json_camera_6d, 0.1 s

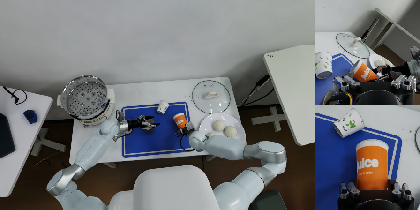R 175 144 1340, -15 -15 98, 92 -37 8, 67. L -6 95 1204, 91 -11 40, 41 40 -82, 89. Camera 1313, -1 -42 -91
{"right": {"position": [0.175, 0.144, 1.340], "rotation": [-0.349, -0.916, -0.199, 0.925, -0.371, 0.085], "gripper": 0.067}, "left": {"position": [-0.006, 0.095, 1.204], "rotation": [0.066, -0.909, -0.412, 0.407, 0.402, -0.820], "gripper": 0.089}}

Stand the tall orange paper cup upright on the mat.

{"right": {"position": [0.176, 0.146, 1.319], "rotation": [-0.343, -0.916, -0.211, 0.926, -0.367, 0.091], "gripper": 0.055}, "left": {"position": [0.018, 0.088, 1.207], "rotation": [0.063, -0.924, -0.377, 0.384, 0.371, -0.846], "gripper": 0.090}}
